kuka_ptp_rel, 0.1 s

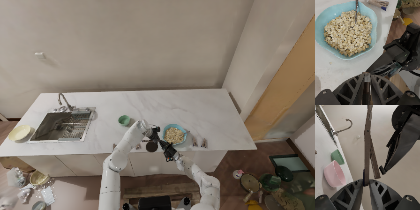R joints -44 -59 12 -51 -20 -32 -43, 592 -68 129, 70 67 23, 11 -42 90, 7. L joints -10 -87 37 -38 -80 26 -51, 592 -54 168, 13 -49 -86, -97 -26 0, 8. Camera -65 -10 1250, 69 -4 -72, -8 -100 -2

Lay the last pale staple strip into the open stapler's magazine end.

R: PTP_REL {A1 -0.02, A2 0.01, A3 0.05, A4 -0.09, A5 0.03, A6 0.04, A7 0.08}
R: GRIP(0.0)
L: PTP_REL {A1 0.22, A2 0.07, A3 0.02, A4 -0.08, A5 -0.01, A6 -0.18, A7 0.15}
L: GRIP(2.5)
